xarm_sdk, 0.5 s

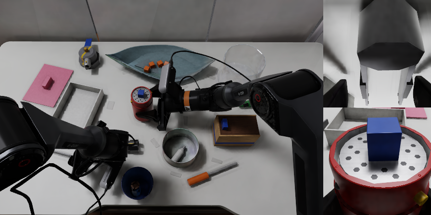R 365 31 58, 12 93 -36, 99 -12 1, 62. L 235 206 20, 22 60 -77, -94 34 -1, 57. Camera 0 -28 706, 48 0 -88, 1 -100 0
right.set_servo_cartesian([364.5, 30.8, 57.8, 179.1, -68.8, 83.6])
right.set_gripper_position(528)
left.set_servo_cartesian([234.9, 205.9, 20.0, -179.4, 39.9, -109.4])
left.set_gripper_position(488)

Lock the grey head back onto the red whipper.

right.set_servo_cartesian([364.5, 30.8, 57.9, 179.3, -68.8, 83.4])
right.set_gripper_position(431)
left.set_servo_cartesian([286.5, 176.5, 70.2, -165.9, 22.1, -88.7])
left.set_gripper_position(686)
